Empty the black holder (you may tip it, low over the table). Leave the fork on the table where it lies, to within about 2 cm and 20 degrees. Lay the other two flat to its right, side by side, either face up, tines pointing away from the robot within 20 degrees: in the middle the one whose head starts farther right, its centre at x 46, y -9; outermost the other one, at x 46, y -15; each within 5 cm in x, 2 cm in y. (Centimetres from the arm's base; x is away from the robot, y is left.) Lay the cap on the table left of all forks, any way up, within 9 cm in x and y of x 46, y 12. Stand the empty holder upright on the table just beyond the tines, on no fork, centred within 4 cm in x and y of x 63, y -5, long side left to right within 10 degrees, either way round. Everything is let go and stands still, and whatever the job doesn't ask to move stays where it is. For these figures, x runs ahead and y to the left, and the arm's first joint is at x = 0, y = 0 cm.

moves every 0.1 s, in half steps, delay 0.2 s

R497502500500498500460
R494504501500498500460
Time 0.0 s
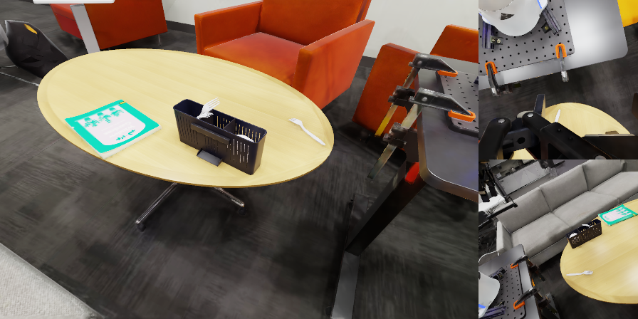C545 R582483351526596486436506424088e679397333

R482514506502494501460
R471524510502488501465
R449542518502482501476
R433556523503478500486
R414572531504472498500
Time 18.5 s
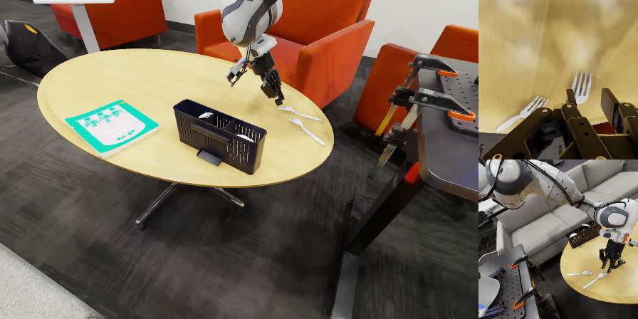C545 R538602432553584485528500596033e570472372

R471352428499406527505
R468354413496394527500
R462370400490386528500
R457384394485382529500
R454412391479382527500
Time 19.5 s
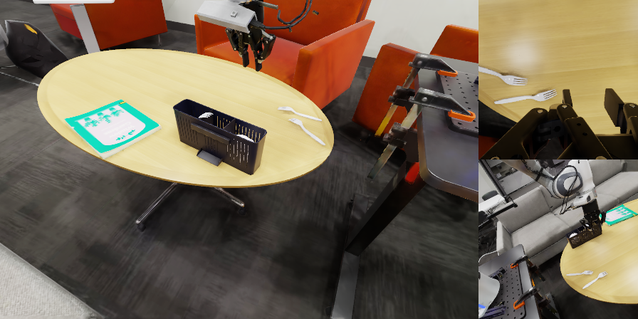C545 R508568410513597518417501556040e576431347

R409484399464378507500
R401482403466378504500
R403484407468382498500
R405490411472388493500
R416502425478408492500
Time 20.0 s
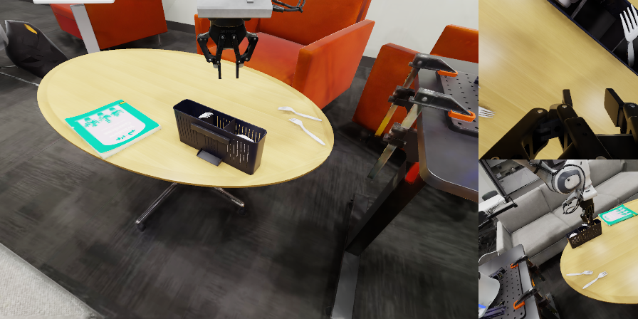C545 R492567392502600499402501483040e578430358

R425512437483424492500
R442518454492448494500
R456518465495466496500
R469514475500480497500
R479508481501488498500
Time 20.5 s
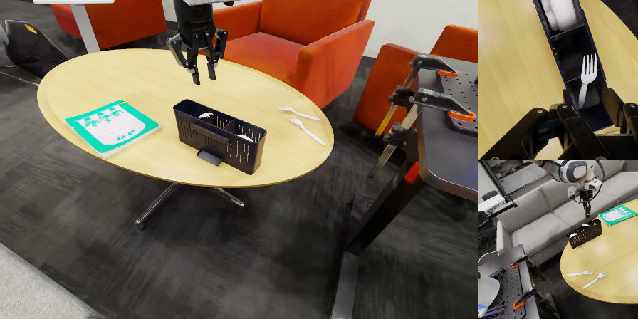C545 R478565380510599488423499437040e574439364

R487502487501492498500
R493500487503494500500
R496500486503494500500
R498500486
R498500486
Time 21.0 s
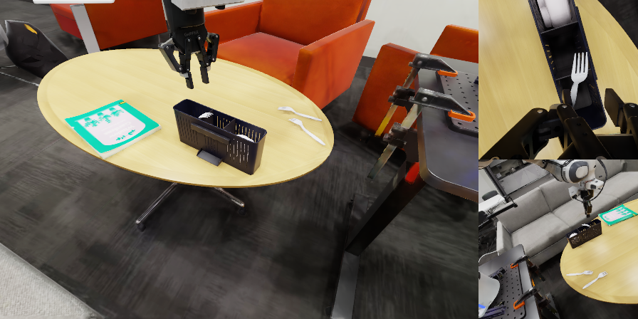C545 R476566379510599487424499434040e572443364

R500500487
R500500487
R500500487
R500500487
R500500487
R500500487
R500500490
R501500496
hold
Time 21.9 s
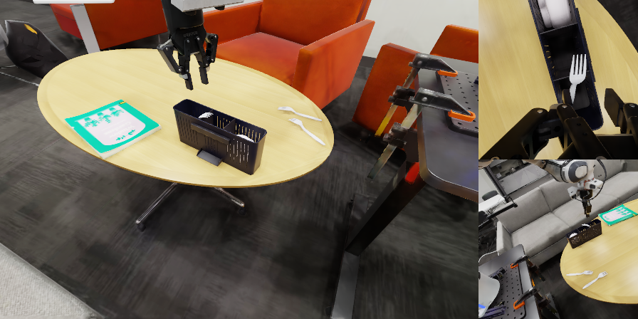C545 R476566378511599489427500432040e572443363

hold
hold
hold
hold
hold
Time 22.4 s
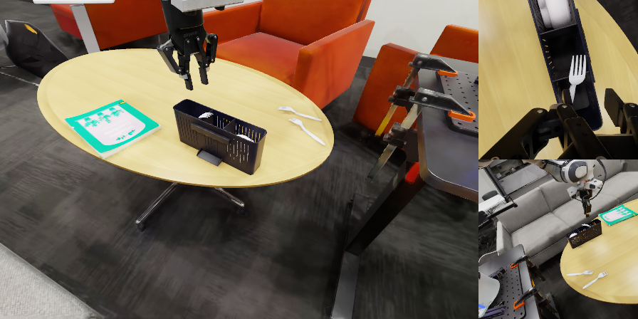C545 R476566378511599489427500432040e572443364

hold
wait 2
R504512498
R508524493
R514548488
R520568485500498500500
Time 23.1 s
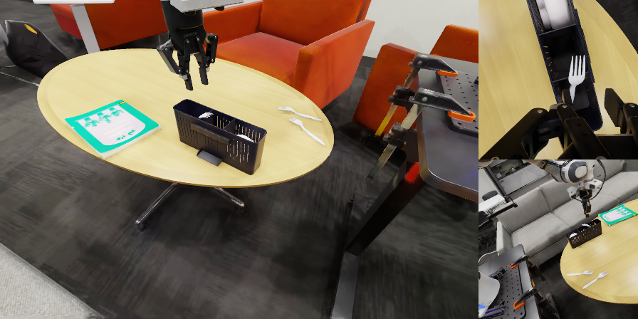C545 R476567377511599488426501433040e572444364

R521578483
R519580482
R515566484
R510552488
R505532491
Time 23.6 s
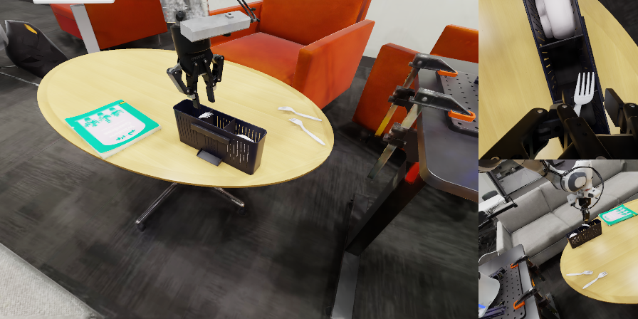C545 R480578374512598488426501432040e570447364

R501518496
R500508497
R498504499
hold
hold
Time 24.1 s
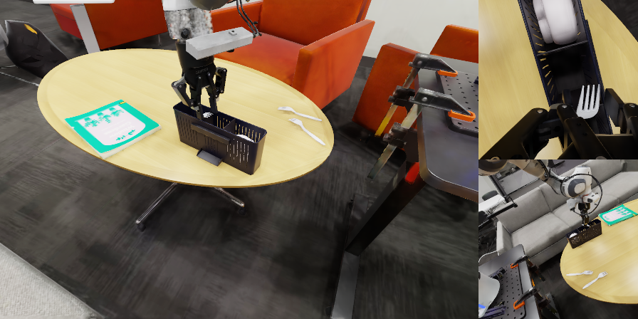C545 R481583373512598488426501432040e570450363

hold
hold
hold
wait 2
R502498504
R502498504
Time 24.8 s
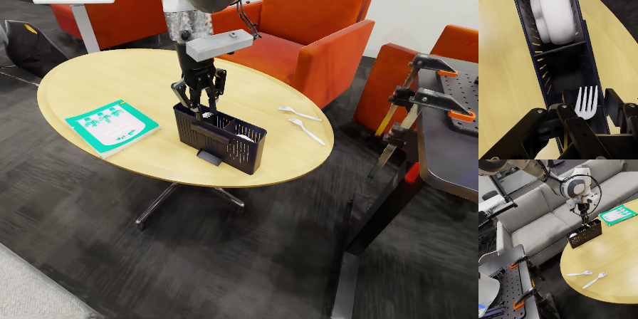C545 R481584372511599488427500432040e570450363

R500496503
hold
hold
hold
R500496497
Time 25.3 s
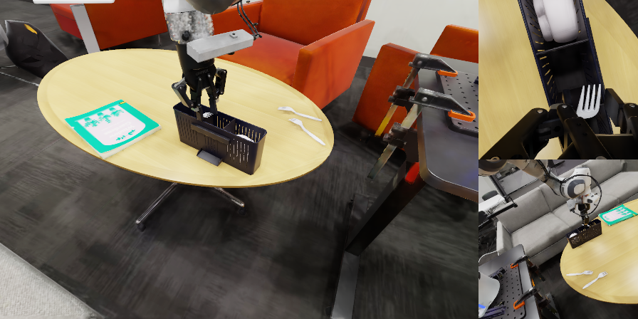C545 R481584373511599489427501432040e570450363

R500496497499500502460
R500496497499500502460
R501496498499500502463
R503498497497500500474
R504498498498500499478
R504496498498500499478
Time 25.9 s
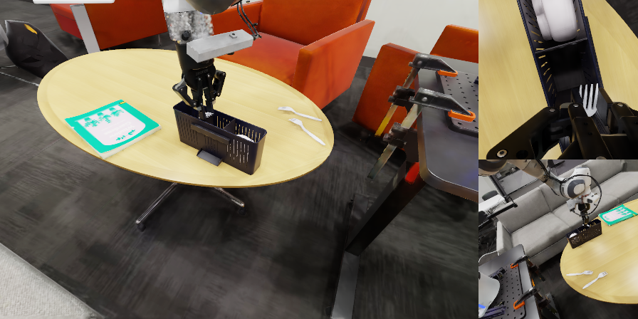C545 R481584373511599489427501432022e570450363

R504496498498500499478
R504496498
R504496498
R504496498
R504496498
R505488494
R506478492
R511456486
R516434480
R523412472
R529396467
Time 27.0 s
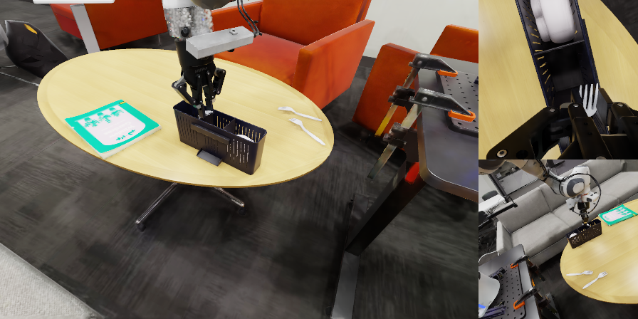C545 R481580372510599489427500432022e571446362

R535390469
R540388473500504497490
R551404494503518500490
R560420515506532502490
R572448548513560506490
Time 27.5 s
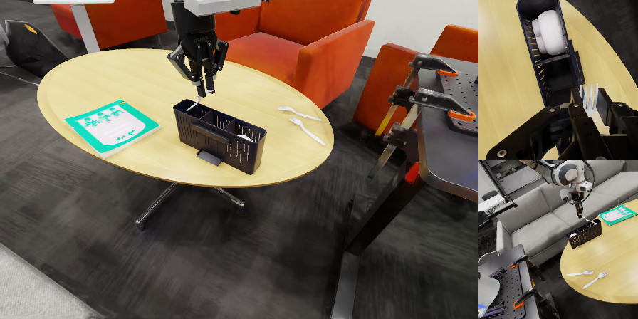C545 R483563368509599489427499432022e576433359

R575470570518582509490
R586486594525604510490
R591494607529618508490
R600496618532624505490
R601498624534628502490
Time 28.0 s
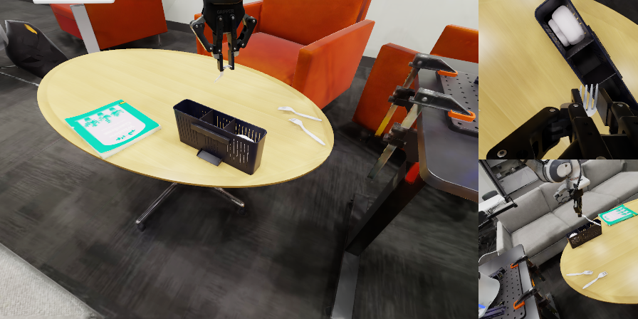C545 R496555383502600498403502478022e584420356

R603512631534628496490
R600526637535628492490
R595552640532628485490
R593574643530628478490
R582600640525628472490
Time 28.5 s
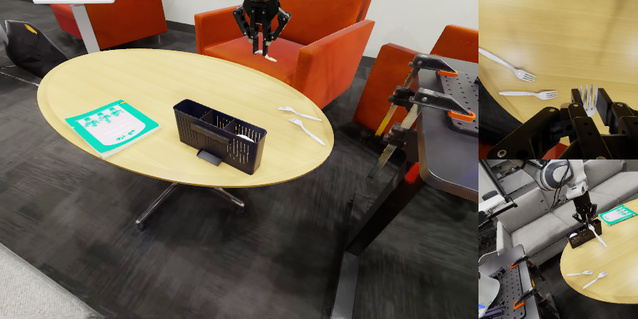C545 R518556409512598514419502558022e585419353

R568614639523628468490
R551628628517626463490
R542640621513624462490
R527646604505608465490
R518648589501594470490
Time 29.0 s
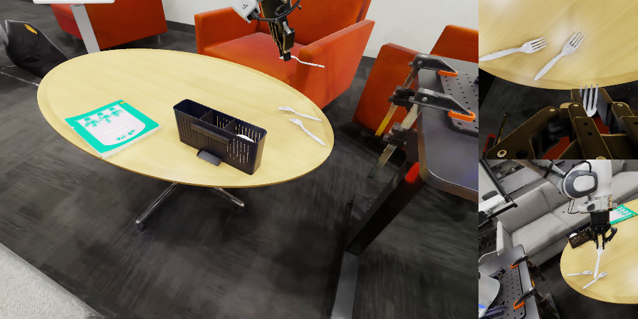C545 R538571431539592502491502600022e576436361

R502646561499568476490
R491642537498548483490
R480632515498526490490
R476620501498512493490
R475604496498504496490
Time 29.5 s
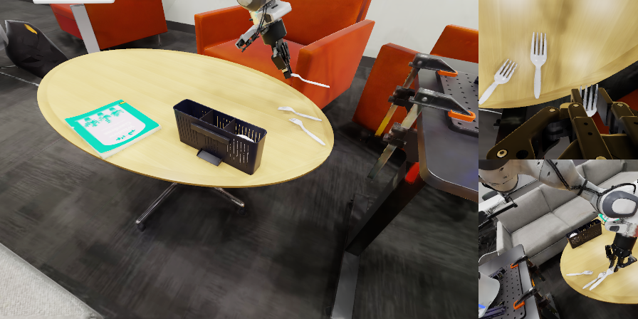C545 R544590444547586483535500594022e571461377

R478592495
R483578496
R486568499
R488554498494504501490
R490544497494504501490
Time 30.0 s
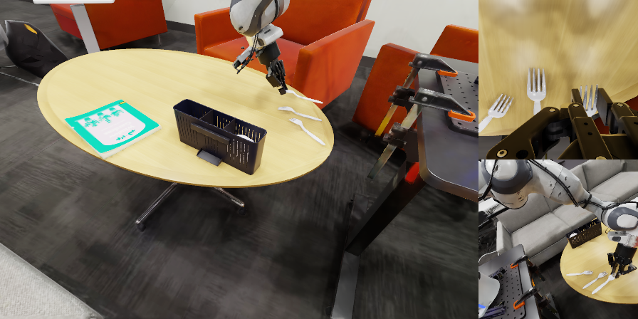C545 R542604444549585483536498593022e572475381

R490534497494504501490e515548517
R489528494e512542514
R492526494
R497524495
R498524496
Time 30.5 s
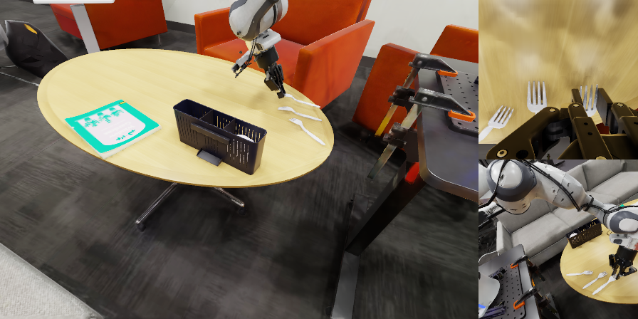C545 R541607444548586481538499592022e573480383

R498524496
R498524496
R501524496
R501524496
R501524496
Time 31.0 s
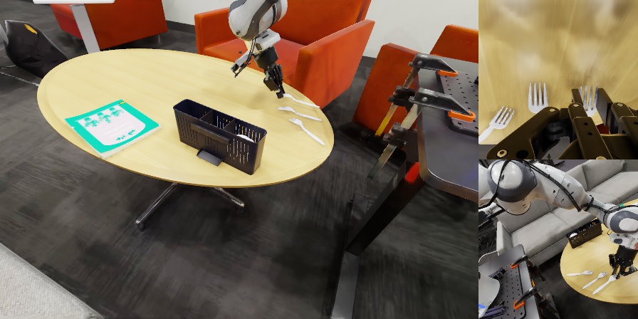C545 R541607444548586481538499592022e574481383

R501524496
R501524496
R501524496
R497522497
R492514501
R488506503
R483498502
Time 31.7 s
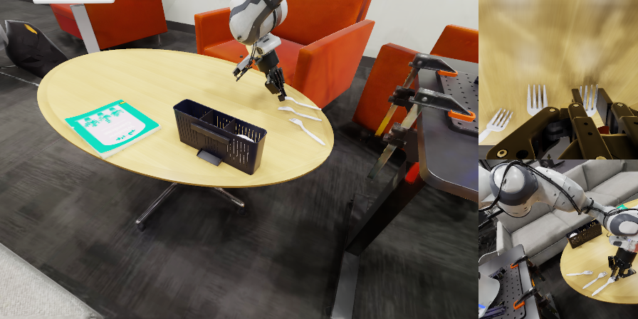C545 R543611443550584480538500593022e574483384

R483494502
R483492502
R484492500
R486494502
R486494502
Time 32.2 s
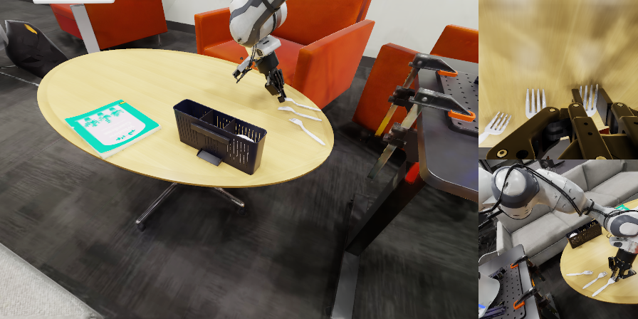C545 R543611443550584480538500593022e574484384

R486494502
R486494502
R487494500
R487494500500500503514
R489496501502500501510
R490496500502500501510
R490496500
R492496501
R493496499
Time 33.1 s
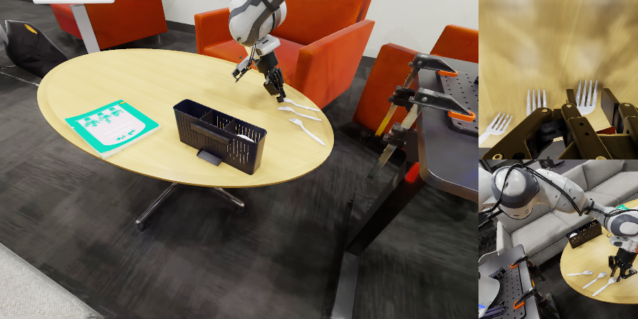C545 R542611443549585480538500593032e574484384

R493496499
R493496499
R493496499
R493496499
R493496499
R493490499
R496484499
R497464500
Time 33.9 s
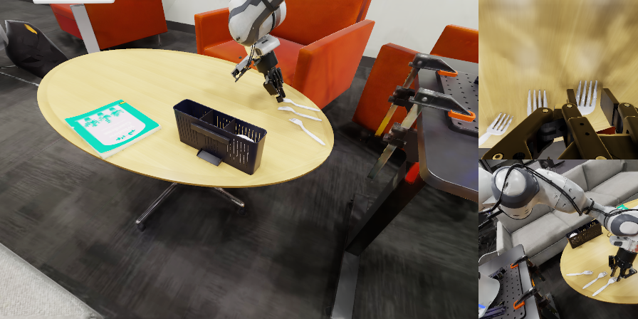C545 R542611443549585480538500593032e574484384

R498444499499496502500
R498418496500482503500
R500398490501470506500
R492384475501444511540
R486376460502422514540
